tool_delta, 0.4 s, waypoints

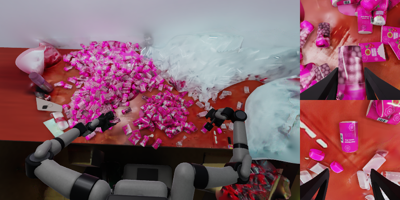R 405 1018 346, 0 100 0, -74 0 68, 60. L -253 1028 347, 61 73 30, 42 3 -91, 36. Camera 1138, -1 90 44, 100 1 0

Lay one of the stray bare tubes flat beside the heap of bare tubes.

R500500500500500500501 L475556462483496516490
